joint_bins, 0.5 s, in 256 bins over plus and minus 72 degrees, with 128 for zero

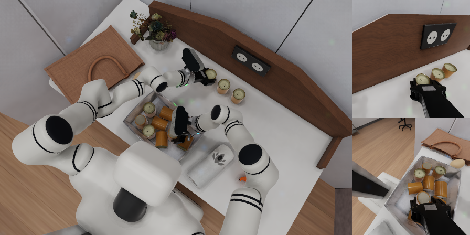R joints 88 110 0 41 -29 47 -92, 257 82 65, -24 40 -89, 87 50 -1, 56. L joints -42 -114 108 41 -47 -19 11, 553 115 56, 68 -30 -67, -40 -91 1, 51. Camera 76 -66 1118, 22 17 -96, 59 -81 -1

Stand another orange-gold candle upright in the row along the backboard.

127 131 128 125 127 128 127 155 128 128 131 128 130 129 124 255
